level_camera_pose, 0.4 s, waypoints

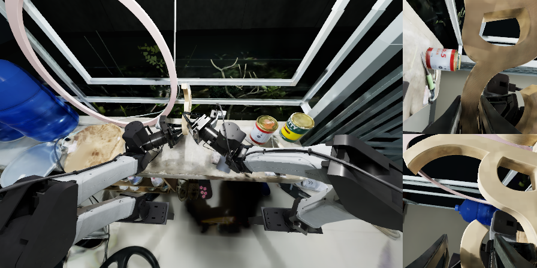R -64 353 323, -75 -12 66, -2 99 15, 45. L -80 418 323, 88 5 47, 1 -100 9, 19. Camera 619, -2 82 58, 100 3 0
R484588331425488566498599515045 L480604331588505547501400509019

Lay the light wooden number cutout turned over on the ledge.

R484588331426488566497599514041 L480604331588505547501400509000
